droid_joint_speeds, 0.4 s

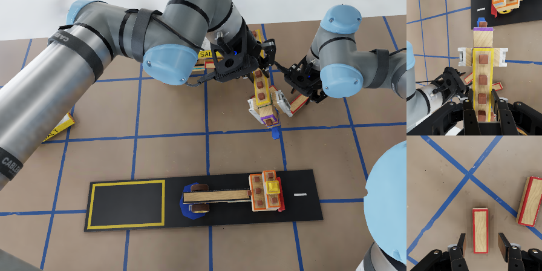R joints 83 -62 95 -125 -90 223, 642 -317 61, 0 0 -100, 76 66 0, 54. L joints -113 -118 -72 -67 64 -207, 584 -145 270, 0 -49 -87, -1 87 -49, 31. Camera 197 -27 807, 40 4 -92, -3 -100 -6

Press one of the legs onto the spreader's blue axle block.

[0.00, 0.04, 0.03, -0.08, 0.00, 0.01, 0.39, 0.00, 0.00, 0.00, 0.00, 0.00, 0.00, 1.00]
